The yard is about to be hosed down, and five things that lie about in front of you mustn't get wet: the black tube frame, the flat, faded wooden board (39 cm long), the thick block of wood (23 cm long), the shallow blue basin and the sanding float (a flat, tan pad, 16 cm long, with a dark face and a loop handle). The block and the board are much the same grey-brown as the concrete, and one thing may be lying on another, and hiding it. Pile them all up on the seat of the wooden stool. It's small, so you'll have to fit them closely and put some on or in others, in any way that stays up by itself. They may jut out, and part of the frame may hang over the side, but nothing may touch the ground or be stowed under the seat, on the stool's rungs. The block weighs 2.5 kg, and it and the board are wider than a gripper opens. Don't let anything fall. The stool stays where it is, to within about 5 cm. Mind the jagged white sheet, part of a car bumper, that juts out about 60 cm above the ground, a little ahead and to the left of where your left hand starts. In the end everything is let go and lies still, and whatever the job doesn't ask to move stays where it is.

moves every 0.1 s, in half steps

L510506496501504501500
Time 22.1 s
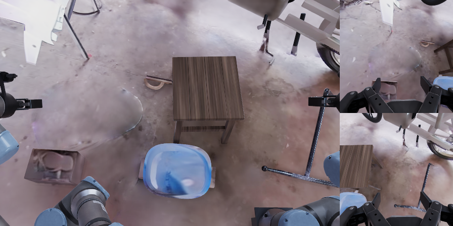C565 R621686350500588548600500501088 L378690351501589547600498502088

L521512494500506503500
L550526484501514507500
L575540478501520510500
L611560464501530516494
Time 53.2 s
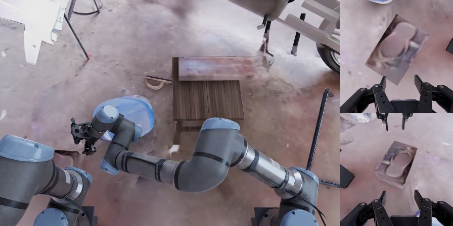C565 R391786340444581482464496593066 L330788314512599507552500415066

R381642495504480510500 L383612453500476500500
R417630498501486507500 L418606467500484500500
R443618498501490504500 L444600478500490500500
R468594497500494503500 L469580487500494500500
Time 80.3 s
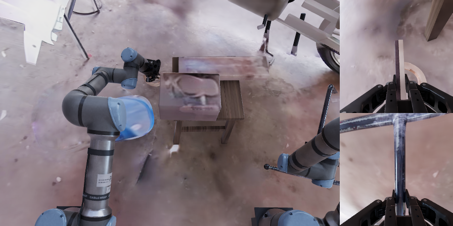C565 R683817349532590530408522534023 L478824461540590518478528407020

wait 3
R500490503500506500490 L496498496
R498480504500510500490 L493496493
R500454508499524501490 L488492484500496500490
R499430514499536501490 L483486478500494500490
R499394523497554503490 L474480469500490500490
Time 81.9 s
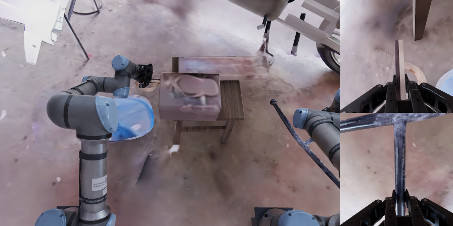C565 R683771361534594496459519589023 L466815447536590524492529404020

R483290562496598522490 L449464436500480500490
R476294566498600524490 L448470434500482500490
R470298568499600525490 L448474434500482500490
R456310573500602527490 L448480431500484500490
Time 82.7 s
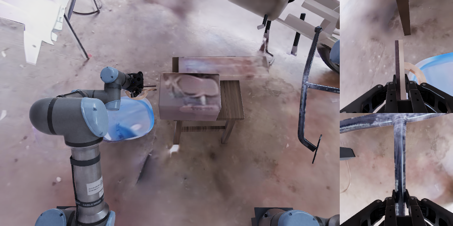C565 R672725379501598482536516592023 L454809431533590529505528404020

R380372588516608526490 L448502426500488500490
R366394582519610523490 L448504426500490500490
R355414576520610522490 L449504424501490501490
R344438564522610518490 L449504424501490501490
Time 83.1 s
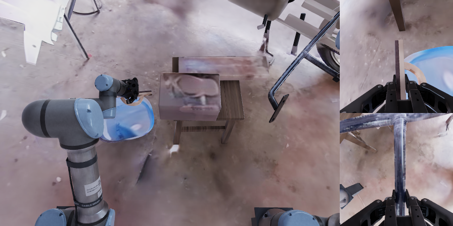C565 R657712389486599493572515568023 L448810422532590530510529405020

R336452555523608517490 L449504424501490501490
R327474539521598514490 L449504424500490500490
R319486528519590512490 L448504426500490500490
R311498513517574509490 L448504426500490500490
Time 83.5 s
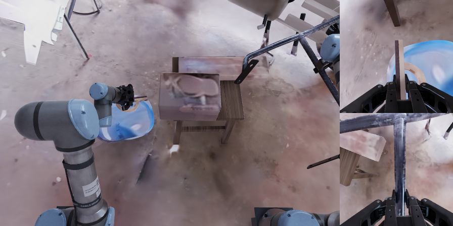C565 R637708394482598509593514534023 L442810413530590532513529405020

R305504503512560508490 L448504426500490500490
R298512490508544506490 L451506426500490500490
R294516483506532503490 L452506427500490500490
R290520476503524503490 L458512433500490500490
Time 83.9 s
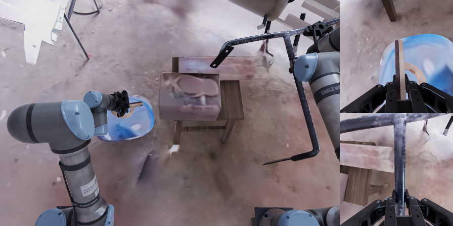C565 R617709394482597516598515516023 L437811406529590533517529406020

R289522471501518501490 L461516440500492500490
R290524470501516501490 L469526452500494500490
R293526470501514501490 L475534461
R310536471501512501490 L483544472
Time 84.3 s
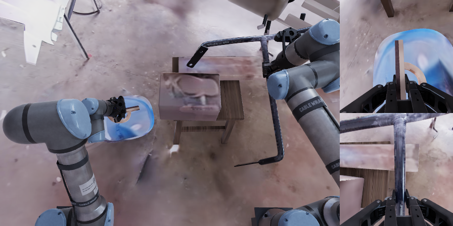C565 R589713391483597518599515508023 L432813399528590534520529407020

R326546473500510500490 L488556481
R357566477500508500490 L495562488
R383582482500508500490 L496566493
R418598488 L499566496
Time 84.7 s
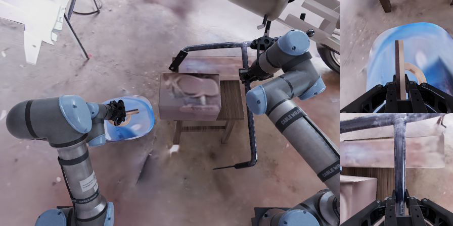C565 R572718388484597519599515504023 L431819397527590534521529407020

R445608493 L500566497
R466606496 L500562497
R482600498 L500558497
R490580498 L500550497
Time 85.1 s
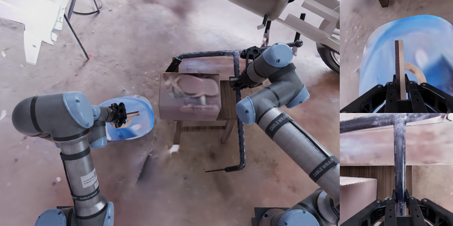C565 R566731387485597519599515503023 L431826397527590534521529407020

R494564500 L500544497
R494544500 L500534497
R496530501 L501526499
R496518501 L501518499
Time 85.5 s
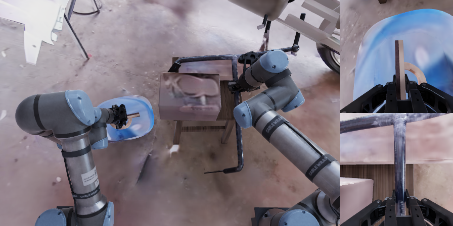C565 R566738387485597519599515502023 L431831397527590534521529407020

R496512501 L501512499
R497506500 L501508499
R497506500 L500506497
R497504500 L500504497
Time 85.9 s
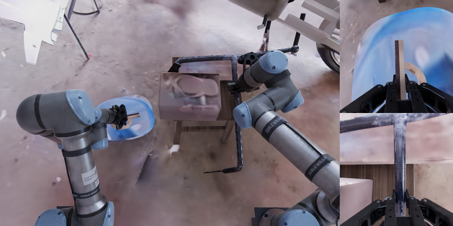C565 R566739387485597520599515503023 L431832397527590534521529407020

R497504500
R497502500
R497502500
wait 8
R500502500500500500523 L501502501500498500526
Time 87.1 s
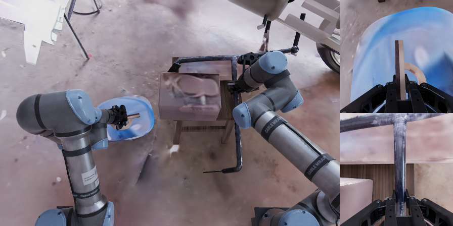C565 R565739387484597519599515502023 L431832397528590534521529406020

R500502500500500500523 L501502501500498500526
R500502500500500500523 L501502501500498500526
R500502500500500500523 L500502500500500500526
R501492499500500500522 L497492497500500500519
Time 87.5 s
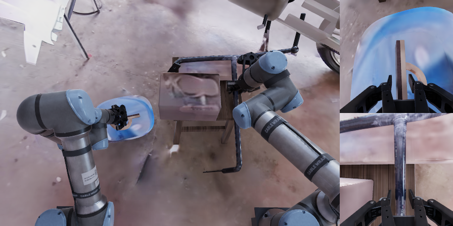C565 R565739387484597520599516502042 L431832397527590534521529407041

R504482496 L495484494500500500505
R510460491 L492466483
R515436486 L488450473501500504500
R535414476 L492438447502496509500
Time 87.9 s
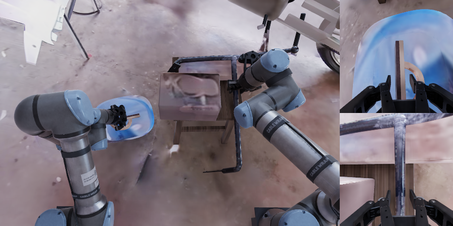C565 R566735386484597519599516502046 L430829395527590534521529407046

R554398470 L497434426504494516500
R585394460 L510442396506490527500
R611394452 L524452369508488536500
R644404444 L535472354511486542500
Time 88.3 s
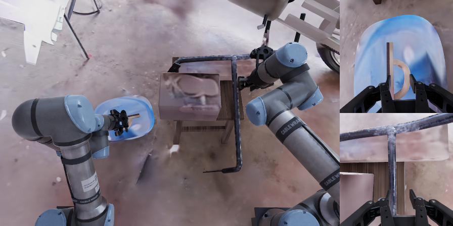C565 R574723382484597519599516502046 L431823384517592536521532408046

R668414438 L543488346512484546500
R683424436 L541500362512484543500
R691430433 L538508378511486539500
R677440438 L526514411507490529500
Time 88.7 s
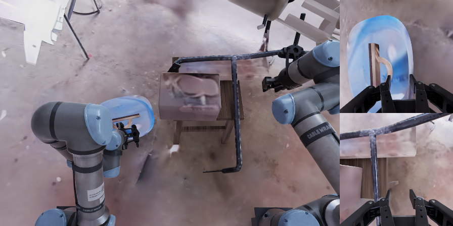C565 R595714375484597519599516502046 L436822367498591541521540411046

R661448445 L518514440506492521500
R627458454 L510512464504496513500
R598468465 L506508480501498507500
R563478477 L502504490
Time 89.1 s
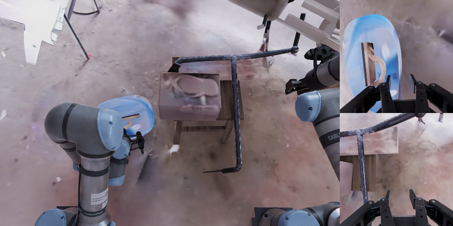C565 R611709370484597519599516502046 L438823362491590543520543412046

R539486486 L500502494
R522492491
R512496495
R506498497
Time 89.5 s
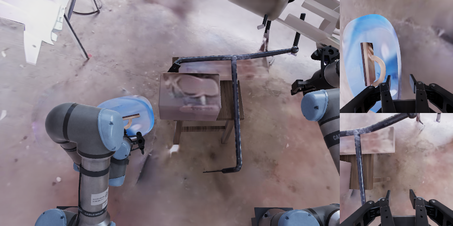C565 R615707368484597519599516502046 L438824361491590543520544412046

R503498497
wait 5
L500506503
L498512507
L497526514
L495538521
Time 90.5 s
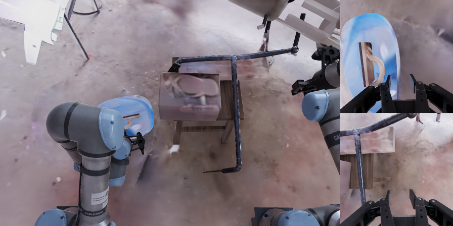C565 R615707368484597519599516502046 L438825361491590542520543412046

L493546525
L495552527
L495548524501500499460
L496542522501500499460
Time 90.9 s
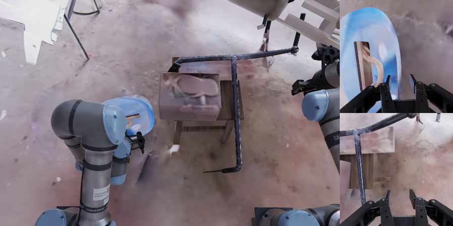C565 R615707368484597519599516502046 L437830364490590542520543412046

L496530517501500499460
L497518511
L498510507500500500466
L498504504500500500481
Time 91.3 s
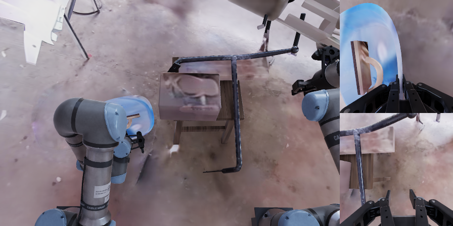C565 R615707368484597519599516502046 L437834366491590543520544412008

L500498503500500500492
L500492500500500500492
L500478500500500500492
L500462500
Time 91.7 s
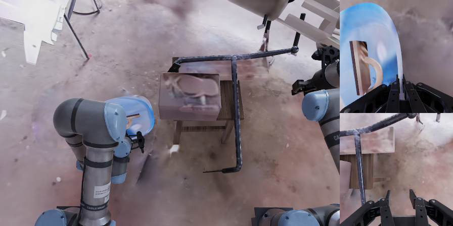C565 R615707368484597519599516502046 L437833365491590542519543412008

L500450503
L501442504
L501448504
L501454504
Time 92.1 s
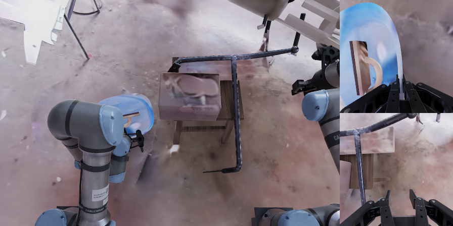C565 R615707368484597519599516502046 L437827365491590542519543412008

L500468503
L500478503
L500486503
L500492503
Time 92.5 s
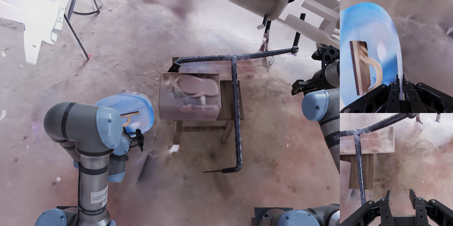C565 R615707368484597519599516502046 L437825365491590542519543412008

L500494503
L500496503
L500496503
L501496504
L501496504
L501496504
L501496504
L500496506
L500496506
L500496503
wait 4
L500488500
L499478499
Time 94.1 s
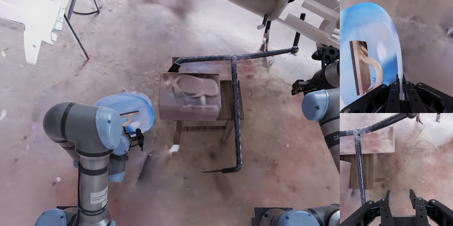C565 R615707368484597519599516502046 L437824366491590543519544412008

L499452496
L500428492500504500492
L500392489
L502362485499508501492
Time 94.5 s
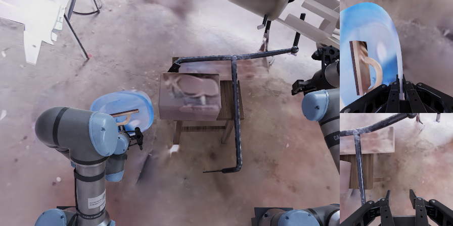C565 R615707368484597519599516502046 L437815365491590543519544412008

L502334482499508501492
L504314478499510501492
L505302476500510500492
L504296475499512499492
